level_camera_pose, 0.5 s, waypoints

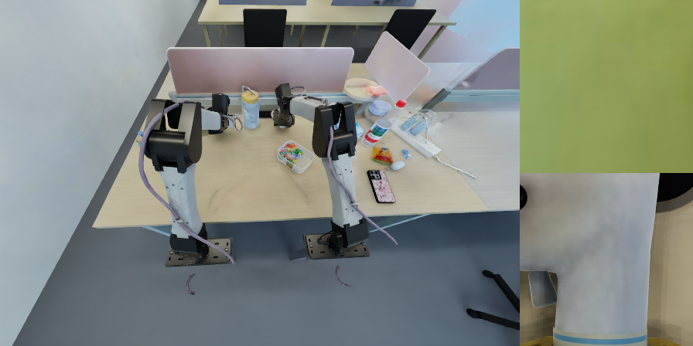R 126 563 652, 4 83 55, 100 -1 -5, 32. L -223 518 600, -45 58 68, 6 78 -63, 49. Camera 586, 1 86 52, 100 -2 0
R531641413504583555600499495032 L444630400455558568506578437049

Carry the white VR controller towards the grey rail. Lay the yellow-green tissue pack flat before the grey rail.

R530642414502583555600500496000 L443630404451554568503579439048
